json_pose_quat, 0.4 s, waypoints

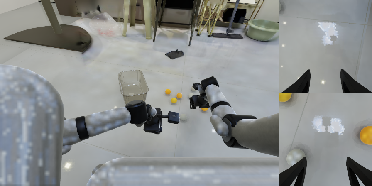R 580 -284 88, 24 4 -97, 12 -99 -1, 60. L 388 -26 175, 6 -35 -94, -98 14 -11, 45. Base. Camera 63 58 744, 69 0 -72, 0 -100 0
{"right": {"position": [0.580, -0.284, 0.088], "rotation": [0.013, -0.990, -0.061, -0.124], "gripper": 0.060}, "left": {"position": [0.388, -0.026, 0.175], "rotation": [0.094, 0.637, -0.749, 0.154], "gripper": 0.045}, "base": [0.000, 0.000, 0.000]}

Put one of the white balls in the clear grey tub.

{"right": {"position": [0.524, -0.224, 0.077], "rotation": [0.023, -0.971, -0.103, -0.216]}, "left": {"rotation": [0.094, 0.638, -0.749, 0.154]}}
